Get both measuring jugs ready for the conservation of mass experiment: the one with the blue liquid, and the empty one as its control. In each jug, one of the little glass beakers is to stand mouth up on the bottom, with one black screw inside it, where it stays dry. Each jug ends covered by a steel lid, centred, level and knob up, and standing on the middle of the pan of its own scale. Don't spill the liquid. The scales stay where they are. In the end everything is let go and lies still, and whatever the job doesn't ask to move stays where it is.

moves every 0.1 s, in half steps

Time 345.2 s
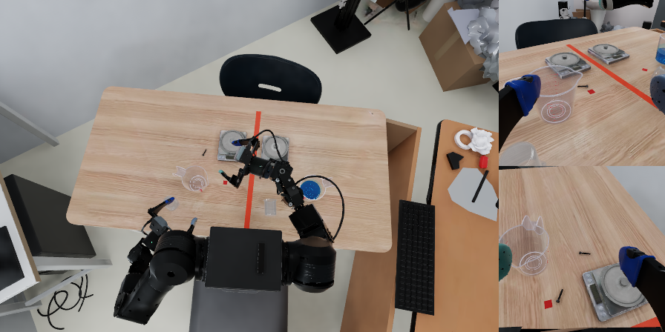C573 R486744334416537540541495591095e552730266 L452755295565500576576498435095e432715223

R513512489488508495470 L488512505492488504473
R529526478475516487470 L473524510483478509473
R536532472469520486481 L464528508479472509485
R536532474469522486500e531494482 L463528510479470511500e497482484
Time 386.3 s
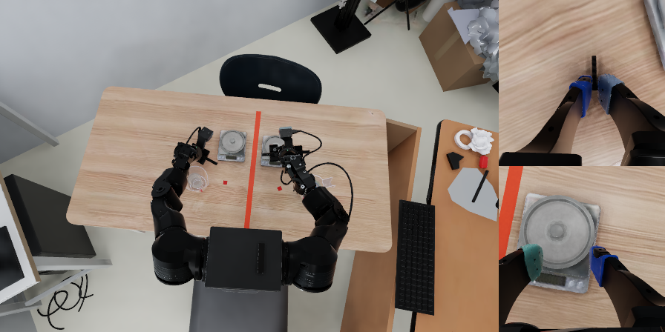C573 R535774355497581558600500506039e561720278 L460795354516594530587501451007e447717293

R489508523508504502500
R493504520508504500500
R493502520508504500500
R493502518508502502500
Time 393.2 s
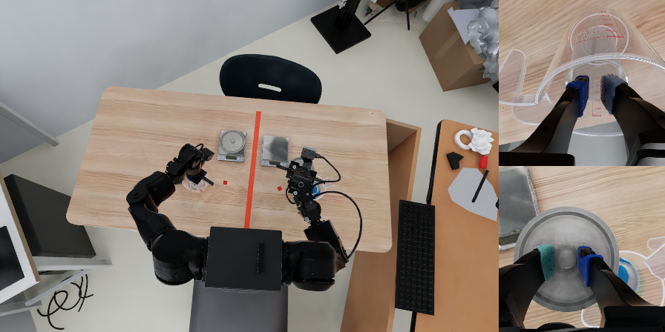C573 R551765331520583552594499465017e561729254 L454782323488598483582500443011e432711288

R512492493504508500490
R512490495504508500490
R514488499506506500490
R516490499506506500490e473512484
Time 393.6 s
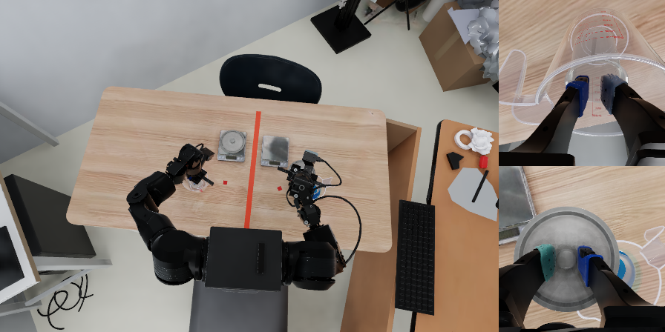C573 R553766329521583551593499462017e559730252 L454782323488598483582501443011e432711288

R512490501506506500490e471512488
R504490504504506502490
R504490508
R505488510506502498490
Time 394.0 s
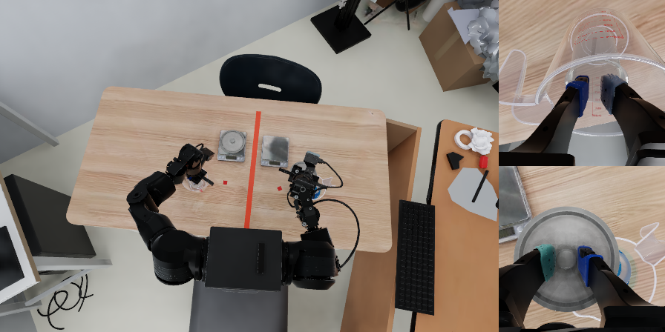C573 R553766328522584550592500461017e556731250 L454782323488598483582501443011e432711288

R505488510506502498490
R505488510
R502492508
R502494506
R502494506
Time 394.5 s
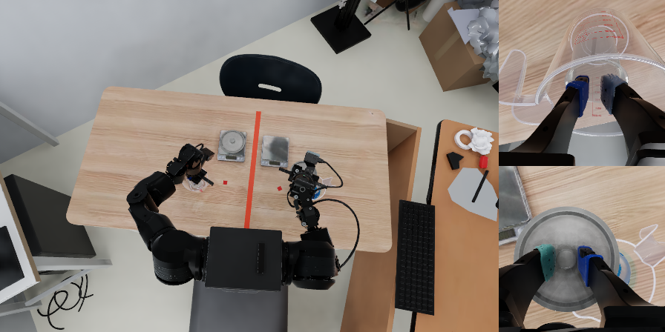C573 R553765328522583551592500461017e556731250 L454782323488598483582501443011e432711288

R502496504
hold
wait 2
R511500487 L502478500
R520502473 L502456500
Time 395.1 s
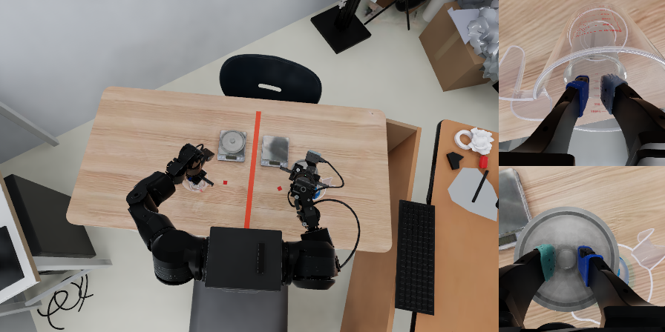C573 R555764328523582553592501460017e556731249 L454780322487597482582500443011e431711288

R527508458 L506434506504500498500
R533512452e483500445 L507424512506500498500
R530508460e473504452 L509436511506500498500
R520514467 L526466530517496491529
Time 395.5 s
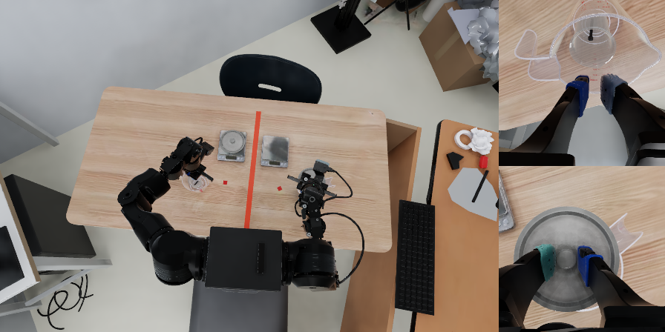C573 R561765321523582553592500460017e555731240 L455768324488598485583501444017e428707289

R514514473 L541488550527492486529e501488510
R511512479 L533494540521494489517e503488510
R505514488e481502489 L534502538521496489500
R502516494e478506493 L541512548527494486500
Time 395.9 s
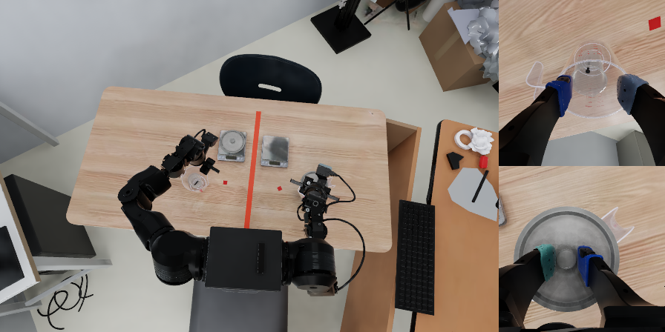C573 R562767319523581553592500460017e554731237 L463767334498600502585503448039e429706290

R500516492 L534512536519496491500
R501520490 L530512538521492491500
R500522494 L537514550529490486500
R498520492 L530510536519494489500
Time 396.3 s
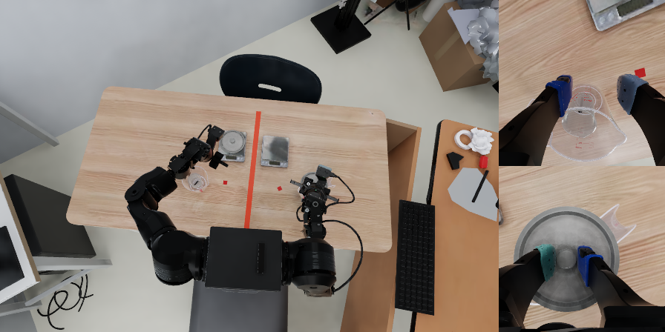C573 R563769319523581553592500460017e552731237 L470770342506598519587504452039e432709291

R498514492 L530512536519494489500
R498508494 L535514552529490486500
R498508494 L530512536519492489500
R498508494e488502499 L530512534519492491500
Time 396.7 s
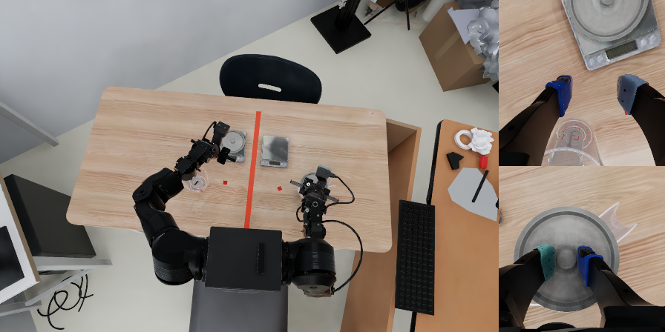C573 R563769318523581553592500460017e551731237 L477772350512593534590504457039e436712291

R498508494e486502499 L535512552527490488500
R500506496 L532512536519494489500
L524512531517494491500
L520510537519492491500
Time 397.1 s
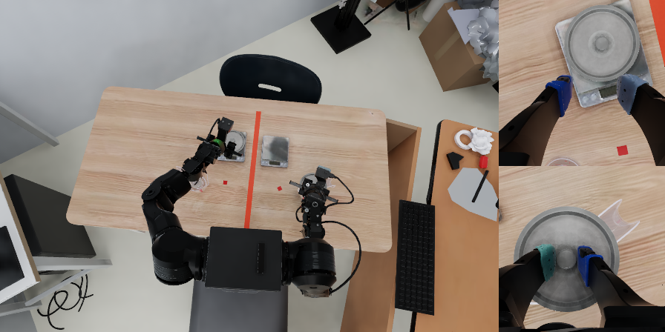C573 R562770318523582553592500460017e550731237 L483774358517586548592503461039e441716291

L526512532517494491500
L520508525514494493500
L511506521512494495500
L511504519510496495500
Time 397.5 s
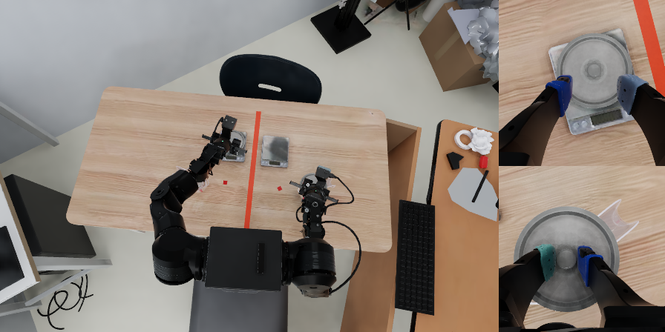C573 R563770318523582553592500460017e550731237 L487775363520580557594502465039e446718292

L509504515508498498500
L509504513508498498500
L509504513508498496500
L509504511506498496500
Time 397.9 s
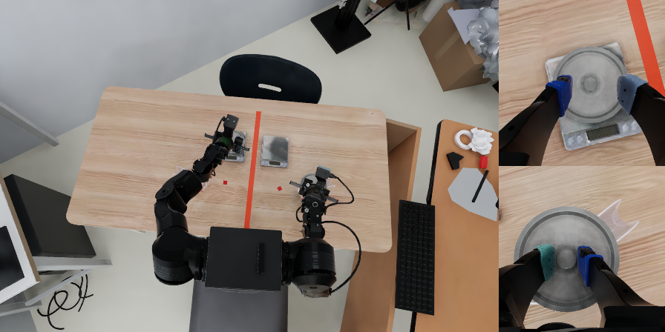C573 R563770318523582553592500460017e550731237 L489776366521577561594501466039e449719292

L507502512506498498500
L505500510
L502500506
L498498504e504506496
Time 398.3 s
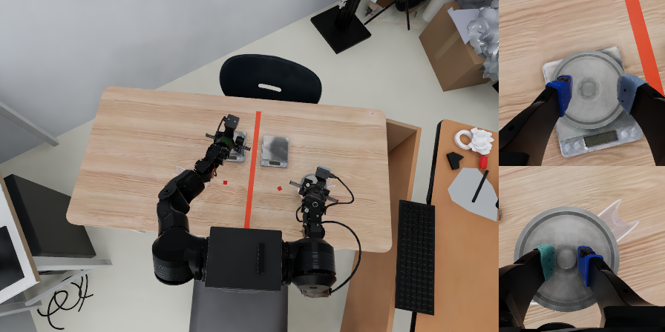C573 R563770318523582553592500460017e550731237 L490776367521575563594501466039e451719292

L498498502
L502498500
hold
hold
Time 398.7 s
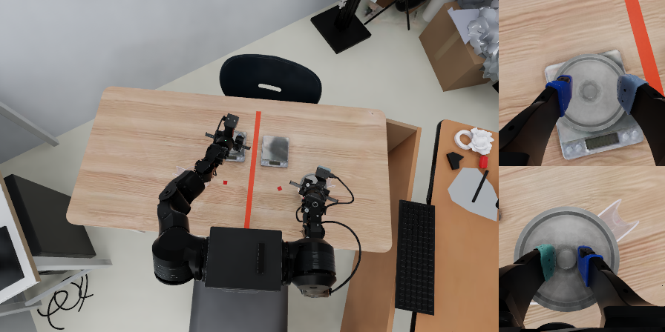C573 R563770318523582553592500460017e550731237 L490776368521575563594501467039e452720292

hold
hold
R500500500500500500521 L500516504502500500493
R500500500500500500521 L498534506502500500493
R495486490500500500516 L494550502
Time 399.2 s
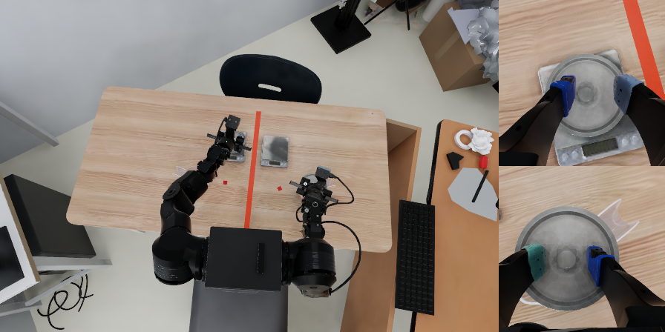C573 R562770318523582552592500460035e550731236 L491780368522574563594501466033e455720292

R491474483 L488552503
R486468471514500495540 L488540499
R484470461523500491540 L488528497
R479490449527500488540 L490520495
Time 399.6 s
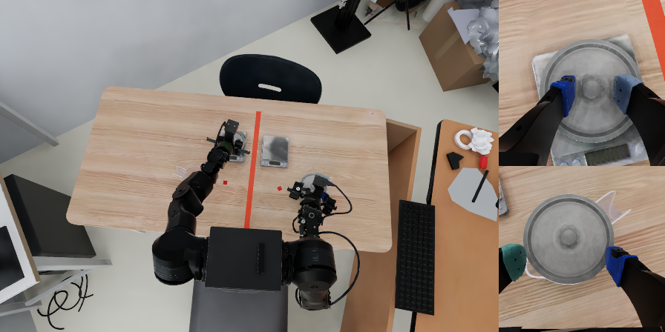C573 R560765312526575561592500460075e547728227 L490787367521575563594501467033e461721292

R481502453529500488526 L494520492
R484510465514500495514 L496512494
R487518479512498495500 L496508496500498500467
R491520489518498493500 L496502500500500500467
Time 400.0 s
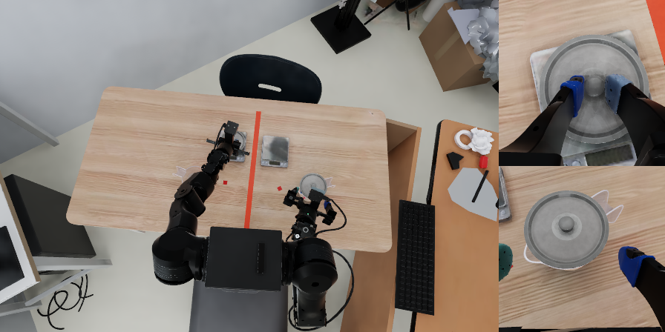C573 R559766307532562572592500460094e543724218 L490789367522574564594501467018e462721292

R489530481514500495500 L496504498498500500482
R491524485508500498500 L496504498500500502484
R491518491508500498500e510496495 L496502498500498502484
R494516494508500498500e514498499 L498502498500500500484
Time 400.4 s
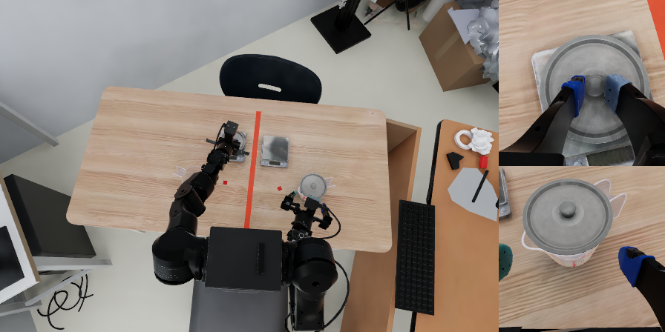C573 R557770305533556576591501459094e541723216 L489789367521574564594501467017e462721292

R494518492506498496500
R498516494508498496500
R496516494508498498500
R496514494
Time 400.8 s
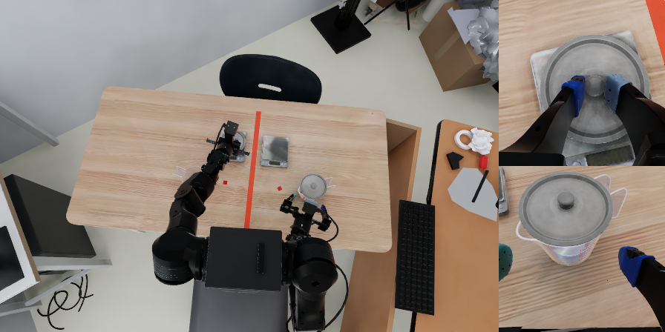C573 R557773304534551579592500460094e541723216 L490789367522574564594501467017e462721292

R496506498
Re510500501
Re510500501
hold
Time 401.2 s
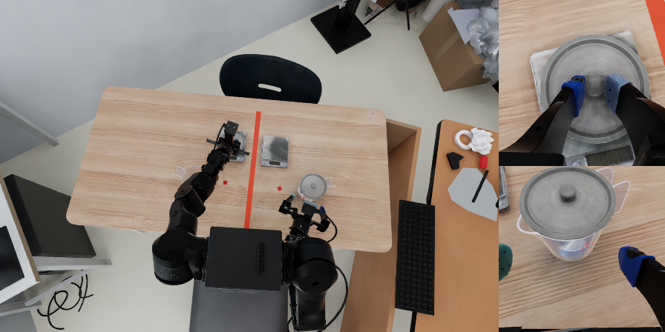C573 R557773303534551579592501460094e542723217 L490789367522574564594501467017e461721292

hold
hold
R502514508 L498484498498498500490
R507530516 L496466496
R514538525 L489446487502490500490
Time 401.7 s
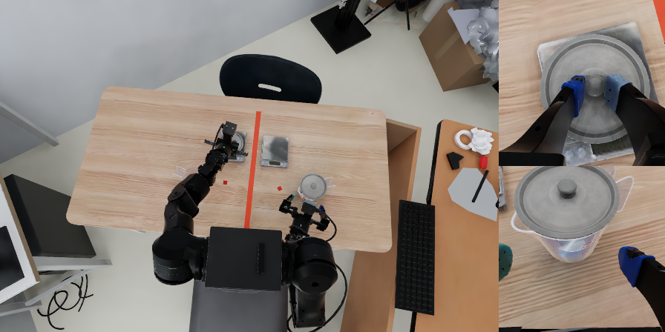C573 R557777305533551579592501460094e542725219 L487786365518576562595502469017e456722290

R518536533 L487432479506484498490
R514524525 L497448480506490496490
R515512523 L493452476504488496490
R516506525e520510525 L478450467502478496490
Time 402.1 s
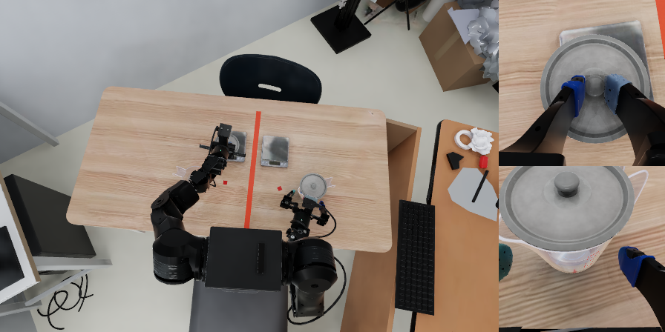C573 R559781310533551579592501461094e543728225 L482778359511576565598502480017e445723285

R518504531e522510527 L472446464504478496490
R512504527 L474448462504478496490
R510504525 L473450458504476498490e475512455
R511504523 L471452460504478498490e500534434
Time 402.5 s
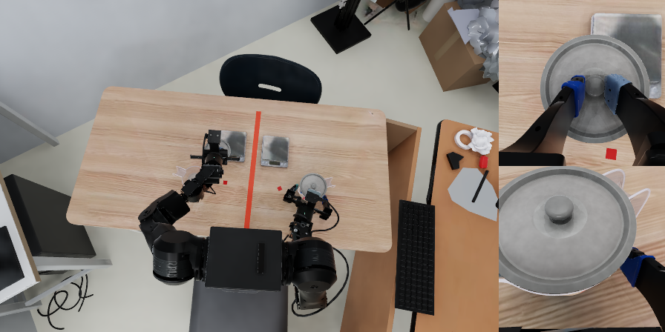C573 R562782315534550579592501460094e545730229 L474770350499575566600503497017e438725277

R507502516500500498471 L474464462504480496490
R504502506500500500471 L478474467504480494490
R502502500500500500480 L484480473504484496490
R502502500500502500480 L487482481504486496490
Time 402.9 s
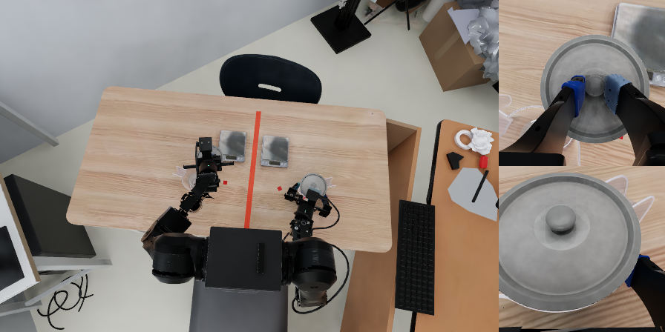C573 R562782317534550580592501461086e546730230 L469767342492575565600503509017e440730265

R502502500498502500480 L491484485504488496490
L496486494504494498490
L498490496504496498490
L494490496504494498490e525512478
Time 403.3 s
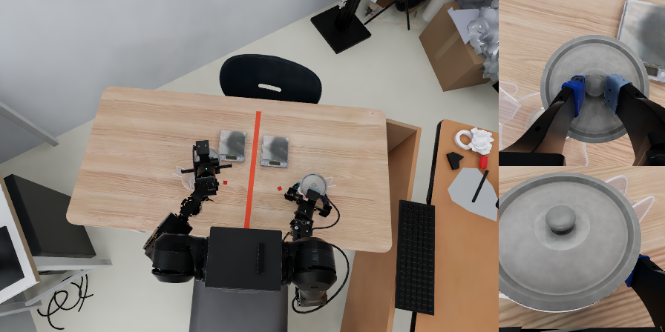C573 R562782317534550580592501460086e546730230 L466766340489575565599502514017e441731261

L494492494504492498490e530514474
L498494494502494496490
L496492496502494498490
L494490498504494500490e525510480
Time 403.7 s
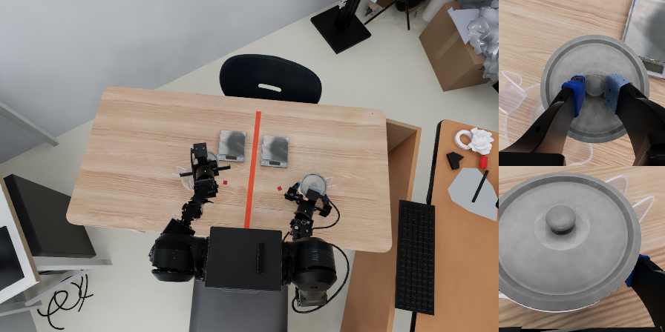C573 R562782317534550580592501460086e546730230 L465766337487575565598502518017e444733257

L496490500e525510482
L504494502
L502492508
L502490508
L502492508
L504490508
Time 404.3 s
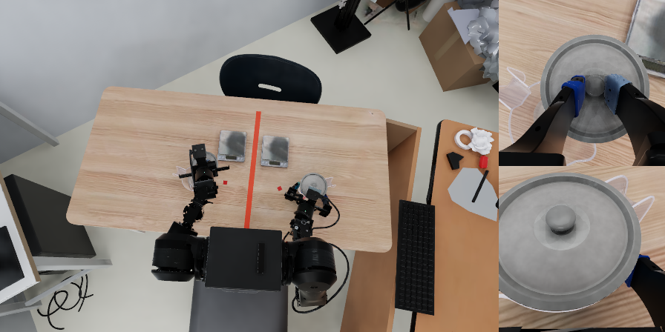C573 R562782317534550579592501460086e546730230 L464766337486575564598502519017e447734255

L504494506
L502494504
L500496502
hold
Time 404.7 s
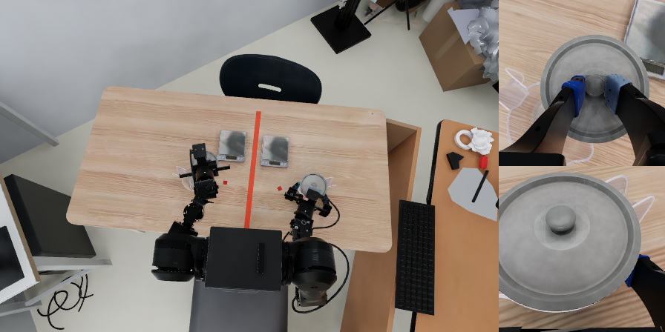C573 R562782317534550579592501460086e546730230 L465765337486575565598501519017e447734254

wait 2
R498482502 L489502487
R496464504 L480504473
R480456531504494498490 L467510454
R467454558508488498490 L461510446e505492426
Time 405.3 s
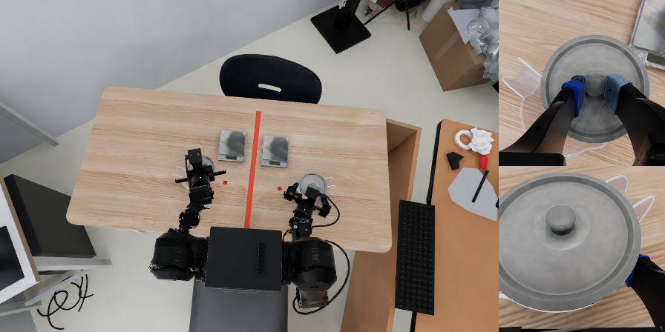C573 R560780318533556576592500460086e546730230 L460766332486574565598501519017e445733249

R475464552510490497490 L474506464e525500442
R475468556512492497490 L486510475
R468478560508490498490 L489510479
R471478554508490498490 L487510483
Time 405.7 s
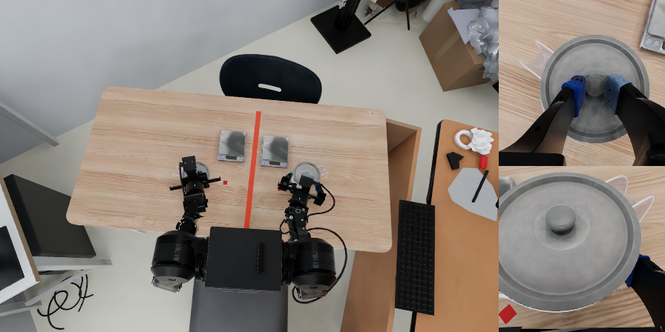C573 R555777327529554579594500466086e546732237 L457767327486575565598501520017e448733241

R469478556508492498490 L493514488e519500483
R464482560506490498490 L498514496e523502487
R469480552508492500490 L500516492
R471476554508492498490 L498520492
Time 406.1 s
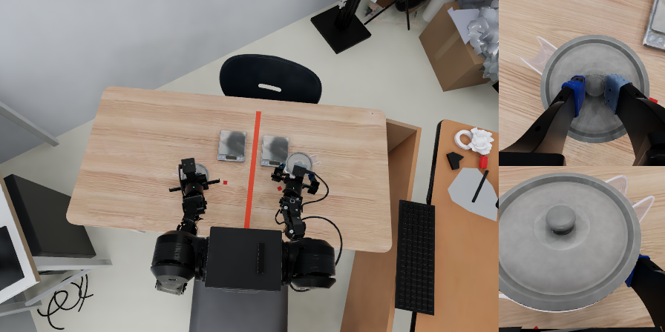C573 R549776335525554581596500471086e545734244 L456768326486574566598501519017e450733239

R466482562506490498490 L498522496
R469480554508492500490 L500520496
R469478556510490497490 L500512494
R464484560506490498490 L502506496
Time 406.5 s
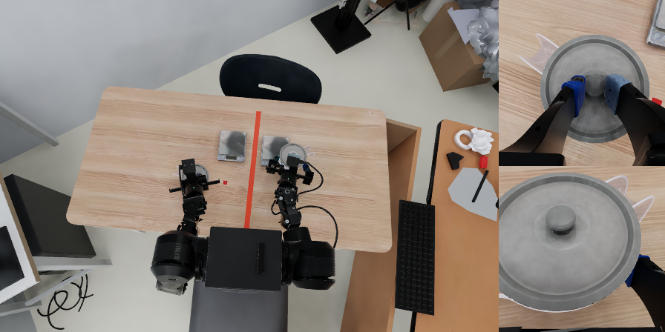C573 R543776344521554581597500475086e543734252 L456770326486574566598501520017e451733239

R469482552508492498490 L502506496
R467480554508490500490 L502506496
R467488556506490498490 L500506496
R469486552508492498490 L502506496
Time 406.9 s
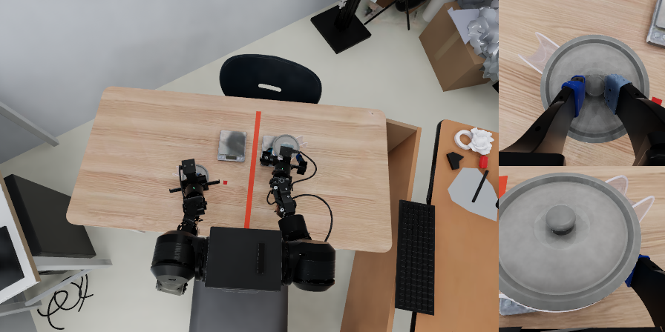C573 R537776353517554582598500480086e540733261 L456771326486574566598501519017e451733239

R471482548510492499490e499490544 L500504498
R478490539508494500490e504488540
R480488537508492498490
R490486533508496496490
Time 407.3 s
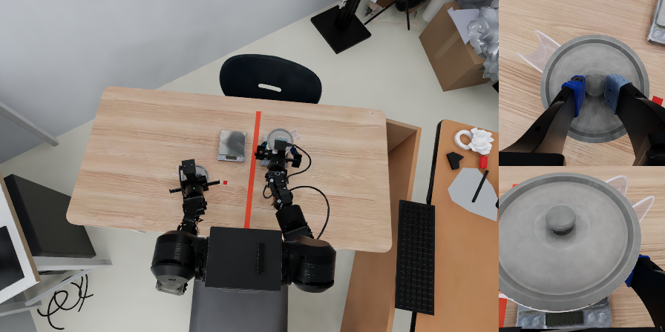C573 R533776358514554583599500483086e539731268 L456771326486574565598501519017e451733239

R491492525508496498490
R487494521508496500490
R491496517506498500490
R493498512
